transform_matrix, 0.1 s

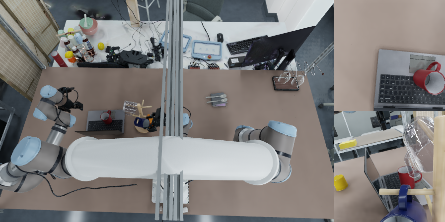R 384 184 207, 6 90 -43, 97 -16 -19, 88. L 443 663 273, 7 -12 -99, 16 -98 13, 88. Camera -171 -4 1634, 41 2 -91, 2 -100 -1
right matrix: 0.243 0.968 0.060 0.384 0.407 -0.158 0.900 0.184 0.880 -0.194 -0.433 0.207; gripper: 0.088
left matrix: 0.984 0.159 0.074 0.443 0.167 -0.978 -0.124 0.663 0.052 0.135 -0.989 0.273; gripper: 0.088

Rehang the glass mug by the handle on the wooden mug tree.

right matrix: 0.258 0.964 0.071 0.394 0.424 -0.178 0.888 0.135 0.868 -0.199 -0.454 0.216
left matrix: 0.856 0.505 0.106 0.445 0.514 -0.813 -0.275 0.555 -0.053 0.290 -0.955 0.311
